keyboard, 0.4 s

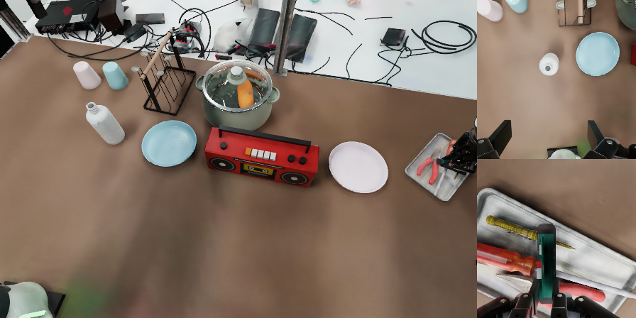R 655 726 385, -8 99 10, -35 7 -93, 18. L -425 303 495, -4 99 -12, 95 0 -30, 88. Camera 766, -1 88 48, 100 1 0

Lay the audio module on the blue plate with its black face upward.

R> a1 r16 x18 L> d13 f5 s3 i1 e2 l3
